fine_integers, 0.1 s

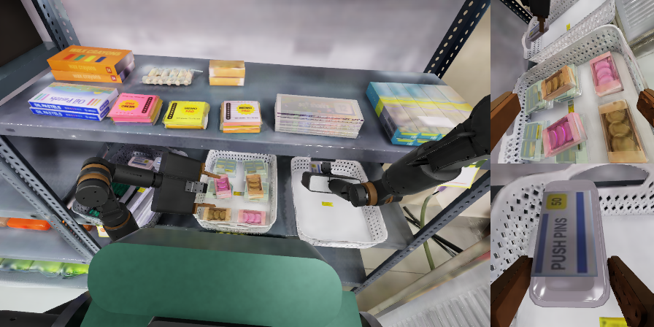R 521 -246 93, 74 3 -67, 0 -100 -4, 44. L 374 80 172, 29 -79 -54, -83 7 -55, 71. Camera -15 -17 697, 69 2 -72, 7 -100 4
52079,-24574,9258,-28336,189,-12625,4411,37388,8007,17223,14582,-21076,13551,7095

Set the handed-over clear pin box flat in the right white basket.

52097,-24572,9278,-28328,190,-12637,3015,37391,8010,17227,14579,-21086,13556,7146
